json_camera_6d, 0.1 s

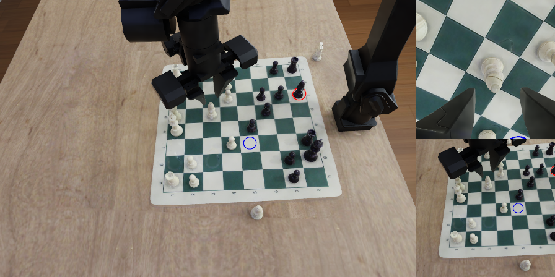R 4 -84 510, 10 48 87, 85 -49 17, 29. Camera 475, -7 -48 -88
{"arm": {"position": [0.004, -0.084, 0.510], "rotation": [-0.508, -0.726, 0.463, 0.855, -0.491, 0.168], "gripper": 0.029}}

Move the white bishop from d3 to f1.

{"arm": {"position": [0.005, -0.071, 0.528], "rotation": [-0.507, -0.733, 0.453, 0.855, -0.495, 0.156], "gripper": 0.029}}
